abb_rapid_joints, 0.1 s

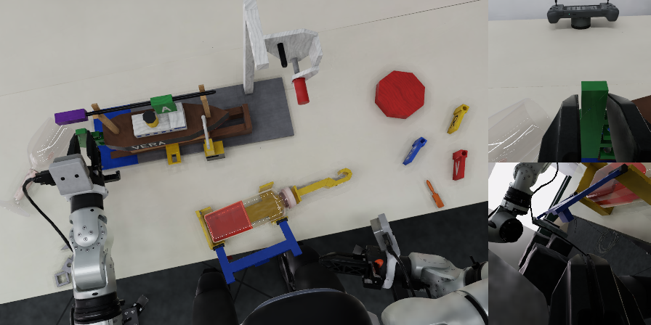R joints -30 -83 110 -20 96 -43 53, 100 -92 79, 32 95 -8, 48 -23 -84, 0. L joints -13 41 4 -5 -39 17 3, 374 265 118, 99 -1 -17, -1 -100 0, 16. Camera 142 39 844, 19 -4 -98, -19 -98 0
T_ROB_R: MoveAbsJ [-29.9,-83.4,110.2,-20.0,96.2,-42.6,53.4], vmax, fine, tool0;
T_ROB_R: g_MoveTo 0.0;
T_ROB_L: MoveAbsJ [-12.9,40.7,4.3,-4.7,-38.7,17.2,3.3], vmax, fine, tool0;
T_ROB_L: g_MoveTo 15.7;

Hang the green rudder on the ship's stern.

T_ROB_L: MoveAbsJ [-12.8,39.7,3.5,-2.3,-37.3,14.9,2.1], vmax, fine, tool0;
T_ROB_L: g_MoveTo 0.0;
